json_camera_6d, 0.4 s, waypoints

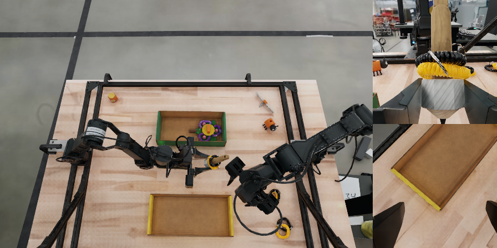R 173 229 831, -41 59 70, -64 -73 24, 80. L 88 147 949, 100 4 1, -3 91 -41, 36. Camera 1047, -1 -41 -91
{"right": {"position": [0.173, 0.229, 0.831], "rotation": [-0.650, 0.350, -0.674, -0.641, -0.730, 0.239], "gripper": 0.080}, "left": {"position": [0.088, 0.147, 0.949], "rotation": [0.024, -0.405, -0.914, -0.034, 0.913, -0.406], "gripper": 0.036}}

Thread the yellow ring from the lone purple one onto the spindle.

{"right": {"position": [0.282, 0.351, 0.875], "rotation": [-0.506, 0.706, -0.496, -0.860, -0.457, 0.226], "gripper": 0.080}, "left": {"position": [0.088, 0.147, 0.949], "rotation": [0.023, -0.405, -0.914, -0.033, 0.914, -0.405], "gripper": 0.000}}
